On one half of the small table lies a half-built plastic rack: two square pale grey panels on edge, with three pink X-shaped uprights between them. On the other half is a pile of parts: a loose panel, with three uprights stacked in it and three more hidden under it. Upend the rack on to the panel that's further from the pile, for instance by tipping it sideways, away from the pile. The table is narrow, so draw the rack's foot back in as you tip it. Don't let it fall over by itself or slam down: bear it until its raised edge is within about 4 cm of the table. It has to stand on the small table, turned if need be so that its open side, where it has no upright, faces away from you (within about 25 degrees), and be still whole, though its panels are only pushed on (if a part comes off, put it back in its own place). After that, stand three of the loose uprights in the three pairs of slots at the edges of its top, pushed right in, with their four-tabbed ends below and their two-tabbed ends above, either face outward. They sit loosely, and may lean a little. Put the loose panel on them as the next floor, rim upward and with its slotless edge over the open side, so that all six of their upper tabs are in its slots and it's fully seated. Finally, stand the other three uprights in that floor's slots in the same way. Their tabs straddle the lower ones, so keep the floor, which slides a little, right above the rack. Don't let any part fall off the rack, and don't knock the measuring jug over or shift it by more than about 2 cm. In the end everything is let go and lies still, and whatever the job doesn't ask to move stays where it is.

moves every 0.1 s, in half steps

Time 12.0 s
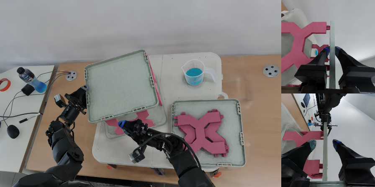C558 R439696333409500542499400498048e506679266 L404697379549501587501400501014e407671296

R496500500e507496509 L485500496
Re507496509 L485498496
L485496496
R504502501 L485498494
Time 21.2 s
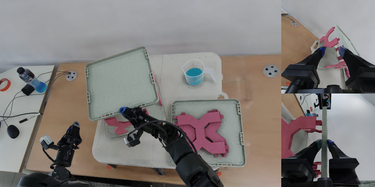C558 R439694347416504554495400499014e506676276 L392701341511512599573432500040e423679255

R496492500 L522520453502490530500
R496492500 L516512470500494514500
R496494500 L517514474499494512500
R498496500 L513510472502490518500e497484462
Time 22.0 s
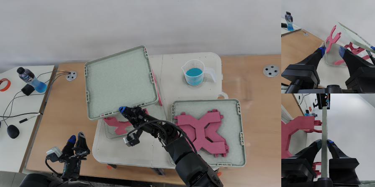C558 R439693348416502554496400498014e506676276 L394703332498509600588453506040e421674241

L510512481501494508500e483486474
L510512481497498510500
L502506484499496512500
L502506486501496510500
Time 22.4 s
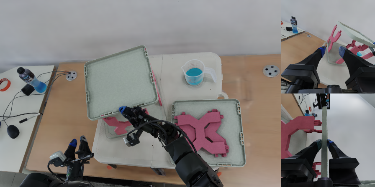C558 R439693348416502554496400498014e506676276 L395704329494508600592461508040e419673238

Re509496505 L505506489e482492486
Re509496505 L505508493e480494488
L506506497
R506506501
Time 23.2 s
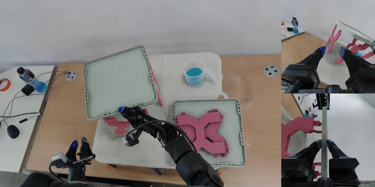C558 R438693347416502554497400498014e506675277 L396705328493508599592461509040e417672236

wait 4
R498500500
R498504500
R498506500
R498508500
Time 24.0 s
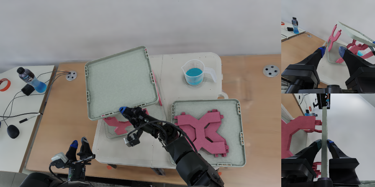C558 R439694348416502554496400498014e506675277 L396705328493508599592461510040e417672236

R496506499
R494504499
R494500497
R494498497
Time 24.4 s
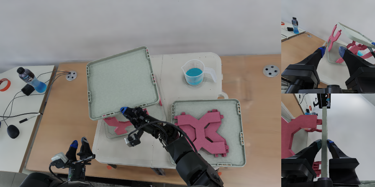C558 R439695348416502555496400498014e506675277 L396705328493508599592461510040e417672236

R494498497
R494498497
R494498497
R494498499
R496500499
hold
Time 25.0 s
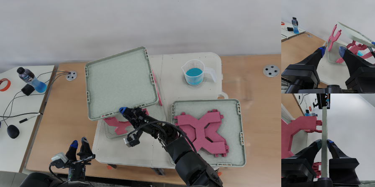C558 R439695348416502554497400498014e506675277 L396705328493508599592461510040e417672236

hold
hold
R498500498500498498490
hold
R498500498
R498500498
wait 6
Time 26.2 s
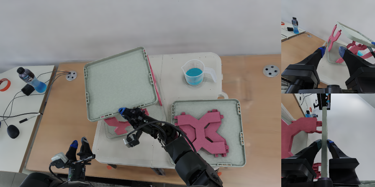C558 R438695347415503553496400498014e506675277 L396705328493508599592461510040e417672236

hold
R500504500
R500504500
R500506500
R500504500
R500506500
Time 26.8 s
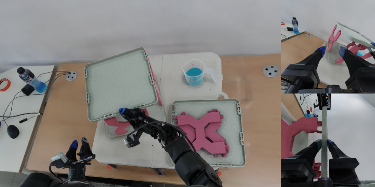C558 R438696347416503554496400498014e505675277 L396705328493508599592461510040e417672236

R500506500
R500508500
R500506500
R500506500
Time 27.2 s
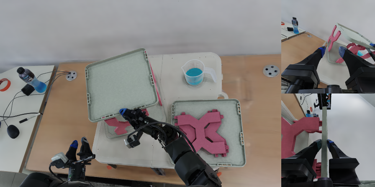C558 R438697347416503554496400499014e505675277 L396705328493508599592461510040e417672236

R500504500
R500506500
R500506500
R498504500
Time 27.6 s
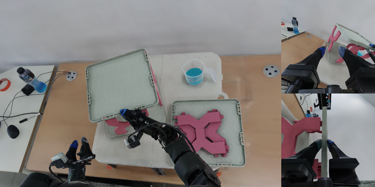C558 R438698347416502554496400498014e504675277 L396705328493508599592461510040e417672236

hold
hold
hold
hold
R500504500500498500490
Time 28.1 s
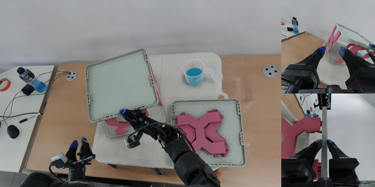C558 R438698347416502553496400498014e504675278 L396705328493508599592461510040e417672236

R500506500
R500508500500500502490
R500508500
R500508498499498504490
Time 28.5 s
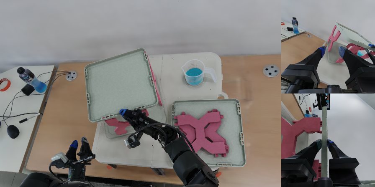C558 R438698347415500553498400497014e503675278 L396705328493508599592461510040e417672236

R502510498
R502510498
R500508498
R500508498
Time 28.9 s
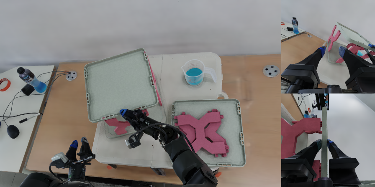C558 R438698348415498553500400496014e502675279 L396705328493508599592461510040e417672236

R502508498
R502508498
R502508498
R502506498
R500506500
R500506500
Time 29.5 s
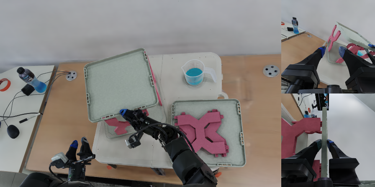C558 R438698348415498552500400496014e502675279 L396705328493508599592461510040e417672236

R502504500
R502504498
R500504498
hold
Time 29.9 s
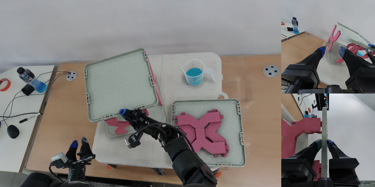C558 R438698348415498552500400497014e502675279 L396705328493508599592461510040e417672236

hold
R502504498
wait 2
R500502498500500500528
R500502500500500500528
R500500500500502500521
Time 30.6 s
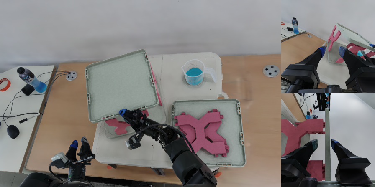C558 R438701347415501552498400499038e502675278 L396705328493508599592461510040e417672236

R501488506
R500490504
R503492506
R502494504
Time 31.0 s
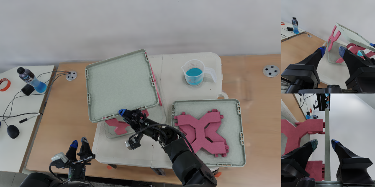C558 R437700347415500552499400498040e502675278 L396705328493508599592461510040e417672236

R500496502
hold
hold
hold
R514500482 L505482511486508504492
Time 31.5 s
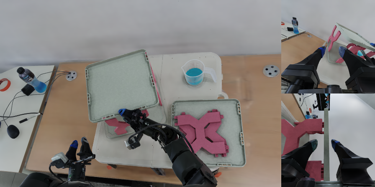C558 R438699347415499553499400497040e503676277 L396706328494511599592461510038e416672236

R528500464 L511464525474516505492
R539506453 L512440535477522507488e444488489
R542508450 L510440535477520509492e427490497
R553504455 L518448532477522509488
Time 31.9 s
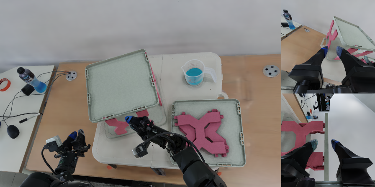C558 R445700338415500552499400497040e511676270 L398698334505531595594466506024e408670235

R561504456 L520450530479520507491
R548502468 L511460523487514506495
R546504466 L507456525489514505492
R554500463 L509462525481514506493
